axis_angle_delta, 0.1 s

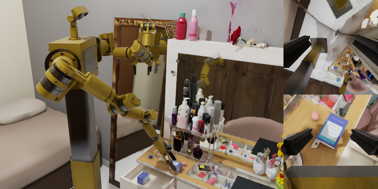R 554 -87 146, 56 -1 -83, -1 -100 0, 90. L 285 491 557, -1 1 -100, 100 0 -1, 91. Camera 479 -1436 1104, -9 93 -34, 99 10 0

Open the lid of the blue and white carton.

right position: 0.2 0.1 0.0; rotation: -0.46 -0.59 0.66 0.2; gripper: 9.0
left position: 0.0 0.0 0.0
